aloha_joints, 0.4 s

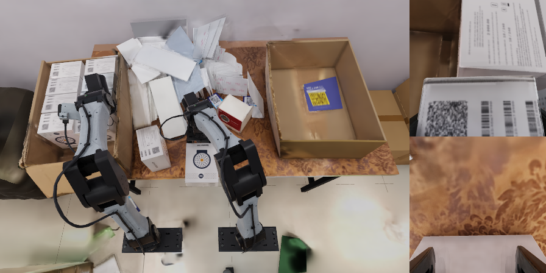R joints 24 118 90 -61 1 25, 363 -8 63, 4 1 -100, -2 -100 -1, 62. L joints 17 112 96 -53 -43 -76, 387 413 178, 4 73 -68, 98 12 19, 77. Camera 15 -30 881, 41 1 -91, -1 -100 -1
[0.302, 1.957, 1.679, -0.925, -0.756, -1.320, 0.79, 0.424, 2.051, 1.579, -1.057, 0.010, 0.442, 0.63]

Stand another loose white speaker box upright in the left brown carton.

[0.296, 1.977, 1.654, -0.911, -0.770, -1.322, 0.37, 0.432, 2.020, 1.538, -1.076, 0.003, 0.463, 0.63]
